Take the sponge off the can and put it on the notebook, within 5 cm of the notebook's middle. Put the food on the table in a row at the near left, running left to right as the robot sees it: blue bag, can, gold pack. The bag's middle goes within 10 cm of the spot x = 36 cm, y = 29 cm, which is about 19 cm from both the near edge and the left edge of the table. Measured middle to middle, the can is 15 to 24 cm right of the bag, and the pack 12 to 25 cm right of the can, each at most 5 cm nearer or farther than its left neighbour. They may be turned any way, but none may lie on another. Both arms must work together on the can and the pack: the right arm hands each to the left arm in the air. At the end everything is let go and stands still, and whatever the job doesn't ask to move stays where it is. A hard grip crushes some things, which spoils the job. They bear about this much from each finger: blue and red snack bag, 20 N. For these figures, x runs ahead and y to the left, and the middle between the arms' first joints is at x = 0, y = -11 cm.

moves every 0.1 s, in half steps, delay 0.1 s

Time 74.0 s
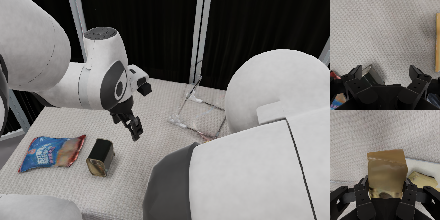C546 R558678360472594521449504414053e525544273 L476667388507600503562498421085e443538294

R430504560493474504490 L566486499500556492500
R434504561493476504490 L566486499500556492500
R437504562493476504490 L565486497500558492500
R435504563493476506490e608480567 L565486495501558494500
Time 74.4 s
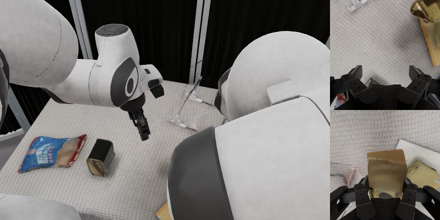C546 R547678369471594515462503407053e532543278 L485666388511599502537498407085e443538296

R435502565495474505490e632480570 L565486495501558494500
R440506557494478508490 L565486495501558494500
R446500548496484511490 L546490495499542494500
R443496546499488515490 L546492495499542494500
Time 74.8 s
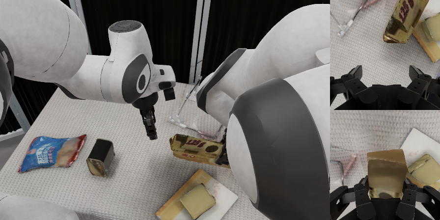C546 R541679377474596508476502403053e546541286 L494664388514599501510499401085e443538299

R441492545500490516490 L549492497499546494500
R451498528497496515490 L558502494499548494500
R462506511496498511490 L565512495499548494500
R475508498495500505490 L558536492497534495500
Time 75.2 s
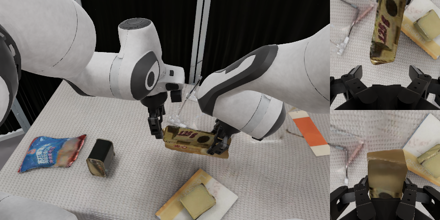C546 R535677384466594509479502402053e565541292 L501664388516599499488501401085e445538303

R488506493 L546550493497520497500
R492504492 L534554496499510496500
R494504493 L524552498500506498500
R494504493 L518542498
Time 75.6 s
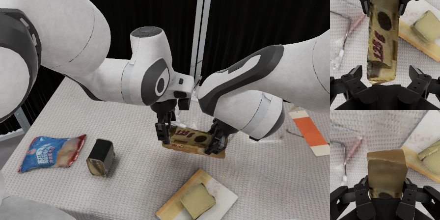C546 R534677384466594509479501402053e567542293 L506672388516599496482499402085e447540310

R497504495 L516532498
R499502496 L514520499502506500500
R501502496 L512514499504506499500
L512512499504506499500
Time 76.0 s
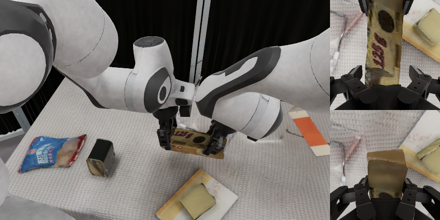C546 R533678383467594508479501402053e567542293 L507677387517598495482498402085e448541316

L512512499504506499500
L512514497504506499500
L512516497504506499500
L510514498504506499500
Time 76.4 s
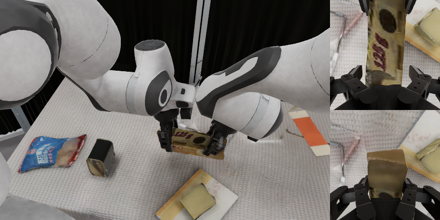C546 R533678383466594507479500402053e567542293 L508680388517598495482498402085e449541318

L507508496
L507502496
L507498496
L508496498
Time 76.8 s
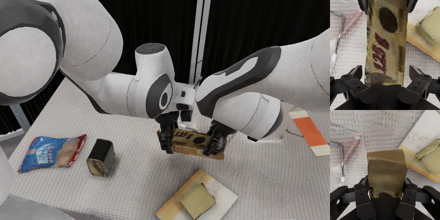C546 R533678383466594507479500402053e567542293 L508681387517598495481498402085e450542319

L506496499502504500460
L505496497502504500460
L501496498502502501460
L500496498500502502460
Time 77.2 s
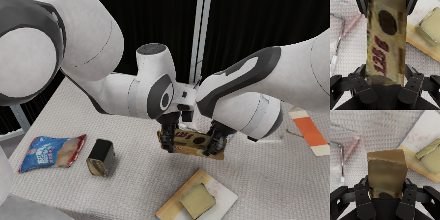C546 R533678382466594507479499402053e567542293 L509680388518598496480500402056e450542319

L497498497500502502460
R499498504 L497498495500502502460
R499498504 L497498495500502502460
R499498504 L497498495500502502460
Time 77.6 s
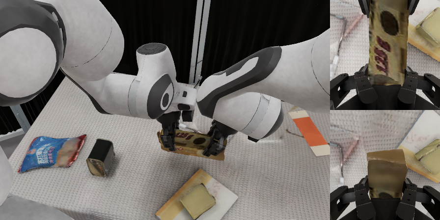C546 R533678382466594507479499402053e567542293 L509680388518598496480500402055e450542319

R499498504 L497498495
R499498504 L497498495
R499498504 L497498495
R499498504 L497498495
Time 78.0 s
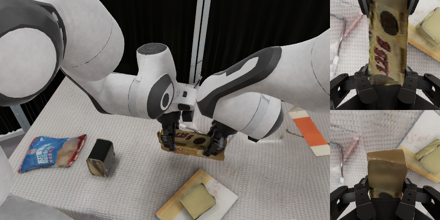C546 R533678382466594507479499402053e567542293 L509680388517598496479500402055e450542319

R499498504 L497498495
R499498504 L497500495
L497500495
L497500495
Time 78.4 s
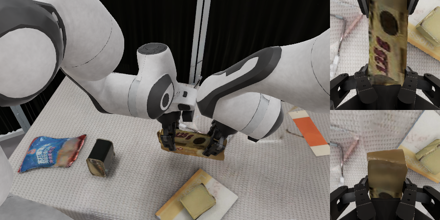C546 R533678382466594507479500402053e567542293 L509680388517598497479500402055e450542318

L497500495
L497500495
L499500494
L499500494
L499500494
R500500502500500500532 L499500494
R500500502500500500532 L499500494
R501500504500500500532 L499500494
R500500502500500500523 L499500496
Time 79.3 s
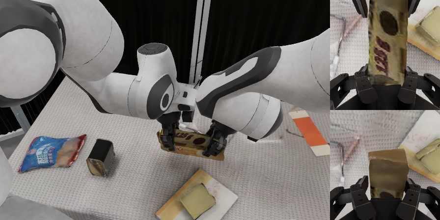C546 R533678383467594507479500402073e567542293 L509680387517599496478500402055e450542318

R508480498500500500511 L497500503
R518466490498500499500 L496498509
R519462492498500499500 L496498509
R540454486498498490500 L498498509
